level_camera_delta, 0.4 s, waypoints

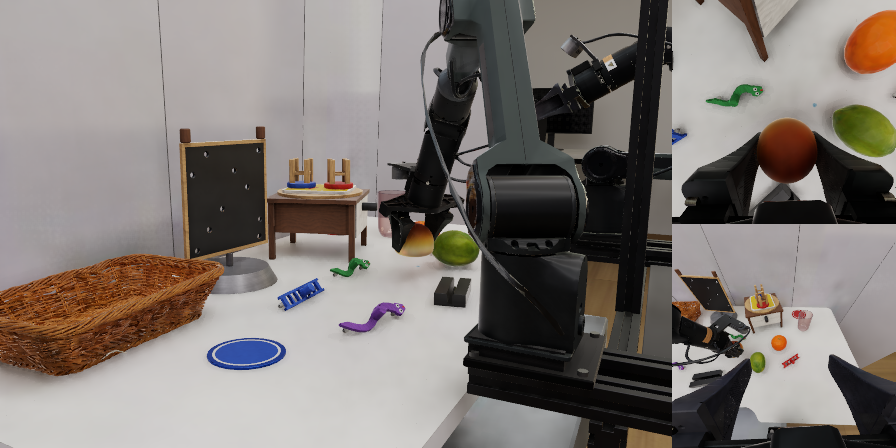R 371 2 1149, -77 49 40, 44 -4 90, 100. L 132 220 1043, -18 94 30, 85 0 52, 57. Camera 282, 0 18 98, 100 0 0

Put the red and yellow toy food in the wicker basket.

R500500500 L384442421500500501495
